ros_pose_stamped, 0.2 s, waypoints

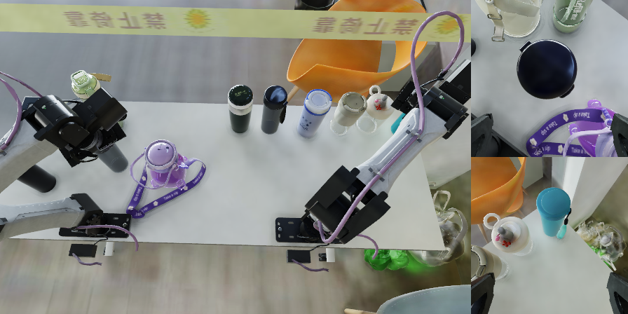R 251 -555 303, 52 -44 -73, -64 -77 1, 88. L 173 264 244, 38 27 -88, 60 -80 2, 90. Camera -177 -99 926, 42 1 -91, 3 -100 0
right_pose: {position: {x: 0.2510, y: -0.5546, z: 0.3027}, orientation: {x: 0.876, y: -0.314, z: 0.343, w: 0.127}}
right_gripper: {position: 0.0883}
left_pose: {position: {x: 0.1727, y: 0.2643, z: 0.2443}, orientation: {x: -0.920, y: -0.309, z: -0.232, w: 0.069}}
left_gripper: {position: 0.0896}

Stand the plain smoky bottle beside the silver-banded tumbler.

right_pose: {position: {x: 0.2316, y: -0.5358, z: 0.3116}, orientation: {x: 0.868, y: -0.334, z: 0.344, w: 0.132}}
right_gripper: {position: 0.0896}
left_pose: {position: {x: 0.1755, y: 0.2735, z: 0.2356}, orientation: {x: -0.914, y: -0.316, z: -0.240, w: 0.088}}
